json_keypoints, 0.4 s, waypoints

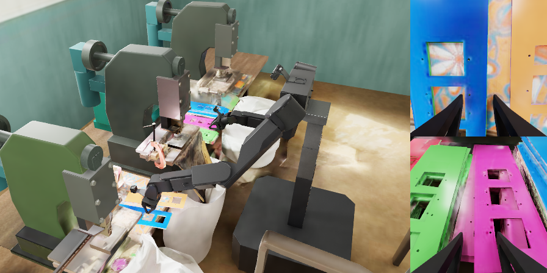R 505 -231 39, 84 6 -54, 7 -100 0, 44. L 519 518 18, 24 5 -97, 16 -99 -1, 38. Camera -181 1524 1246, 32 -76 -56, -92 -38 0
{"right": {"points": [404.5, -237.6, 104.0, 503.0, -199.1, 39.0, 507.4, -262.6, 39.2]}, "left": {"points": [489.6, 512.2, 134.6, 523.4, 489.8, 18.0, 514.1, 547.0, 18.8]}}

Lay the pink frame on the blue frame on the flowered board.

{"right": {"points": [404.2, -239.5, 102.4, 504.1, -222.9, 37.2, 505.4, -242.8, 37.3]}, "left": {"points": [490.6, 512.2, 134.8, 523.7, 489.3, 18.0, 513.9, 547.2, 18.6]}}
